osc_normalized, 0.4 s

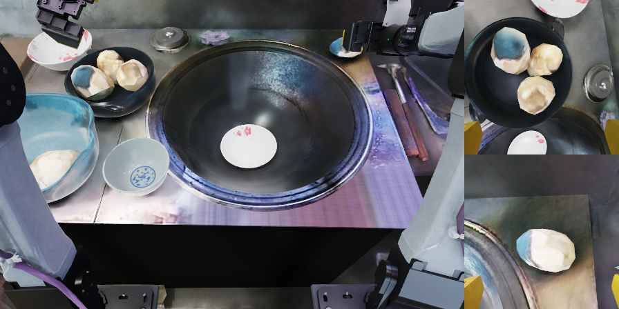R 584 -328 98, 83 16 -54, 10 -98 -14, 93. L 467 279 230, 43 22 -88, 89 -27 37, 85. Camera -64 0 544, 57 1 -82, 0 -100 -1

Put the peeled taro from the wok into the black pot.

[0.114, 0.027, -0.121, 0.001, 0.009, 0.021, -1.00, -0.001, 0.000, -0.002, 0.000, 0.000, 0.000, -0.83]
